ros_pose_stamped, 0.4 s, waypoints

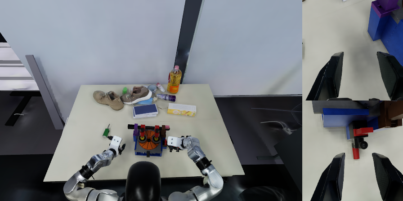R 334 -149 125, 30 43 -85, 95 -7 31, 33. L 326 163 103, 80 -23 -55, -32 -95 -6, 42. Camera -84 -17 987, 66 2 -75, 7 -100 3
right_pose: {position: {x: 0.3341, y: -0.1493, z: 0.1251}, orientation: {x: -0.679, y: -0.682, z: -0.270, w: 0.045}}
right_gripper: {position: 0.0333}
left_pose: {position: {x: 0.3260, y: 0.1632, z: 0.1034}, orientation: {x: 0.866, y: -0.157, z: 0.472, w: 0.049}}
left_gripper: {position: 0.0425}

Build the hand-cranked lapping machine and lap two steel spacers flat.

right_pose: {position: {x: 0.3551, y: -0.1724, z: 0.0601}, orientation: {x: -0.657, y: -0.720, z: -0.220, w: -0.034}}
right_gripper: {position: 0.0339}
left_pose: {position: {x: 0.3617, y: 0.2635, z: 0.0712}, orientation: {x: 0.927, y: -0.106, z: 0.352, w: -0.082}}
left_gripper: {position: 0.0457}
